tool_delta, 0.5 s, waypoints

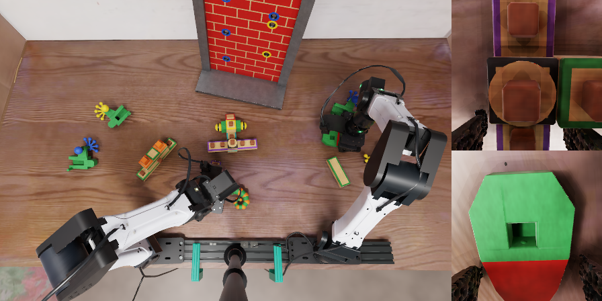R 375 856 344, 0 100 -1, 23 1 97, 70. L -59 846 156, 5 96 26, 98 0 -19, 53. Camera 873, -1 94 34, 100 1 0

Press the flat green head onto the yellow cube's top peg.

R499498500500500499501 L500501500499499500501
